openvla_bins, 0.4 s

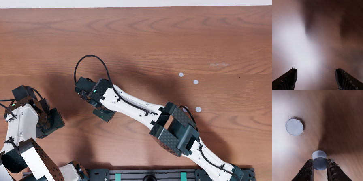R -103 82 907, 0 31 95, 53 -81 26, 18. L -305 140 865, 4 34 94, 86 -50 14, 38. Camera 906, -4 -33 -94

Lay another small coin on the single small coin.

128 128 128 126 128 128 80 128 128 128 128 128 128 105
